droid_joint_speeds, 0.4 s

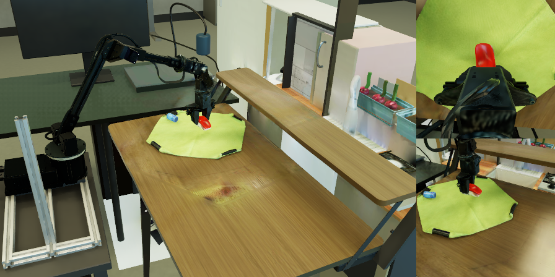R joints 16 33 -12 -1 67 94, 398 108 56, -1 0 -100, -98 -20 1, 28. Camera 10 -995 637, 31 82 -49, 94 -35 -1

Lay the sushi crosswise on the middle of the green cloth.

[0.05, 0.03, 0.07, 0.00, -0.14, 0.57, 1.00]
